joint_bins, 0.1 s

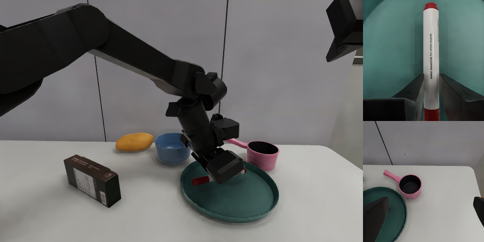R joints -1 70 74 -44 -1 -1, 354 -297 307, 76 0 -65, 0 -100 0, 86. L joints -39 142 120 -47 13 27, 411 -91 40, 12 -39 -91, -93 -36 3, 12. Camera 18 -4 312, 94 -1 -34, 0 -100 1

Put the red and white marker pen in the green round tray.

128 128 128 128 128 128 255 128 128 128 129 128 126 0
